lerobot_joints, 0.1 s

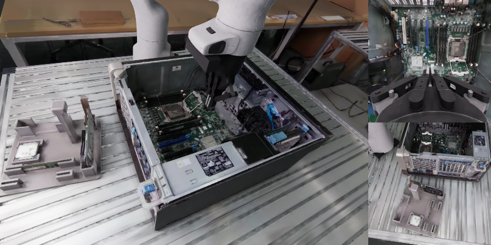R joints 24 -15 19 -159 8 144 45, 285 249 166, 0 0 -100, -82 -58 1, 2. Camera 669 199 492, -66 -1 -75, -19 97 15
{"j1.pos": 23.9, "j2.pos": -15.2, "j3.pos": 18.6, "j4.pos": -158.6, "j5.pos": 7.8, "j6.pos": 143.7, "j7.pos": 45.4, "grip.pos": 2}

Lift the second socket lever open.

{"j1.pos": 23.7, "j2.pos": -17.5, "j3.pos": 16.6, "j4.pos": -163.6, "j5.pos": 8.9, "j6.pos": 146.4, "j7.pos": 41.9, "grip.pos": 0}
